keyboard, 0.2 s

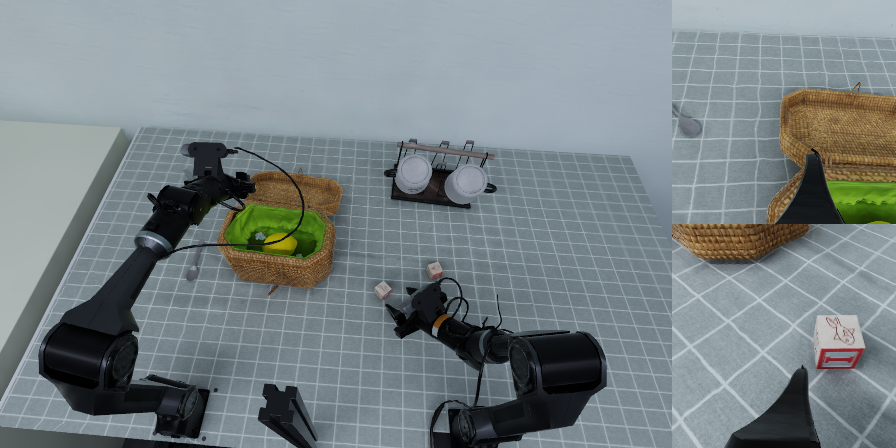R 157 864 343, -51 55 66, 79 -1 62, 62. L -223 663 546, 14 63 76, 99 -9 -11, 54. Camera 911, 0 84 54, 100 -1 0

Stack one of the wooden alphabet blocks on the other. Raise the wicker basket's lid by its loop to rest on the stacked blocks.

R> d1 r1 w1 x1 L> d24 f23 w42 k2 e2 j1 x9
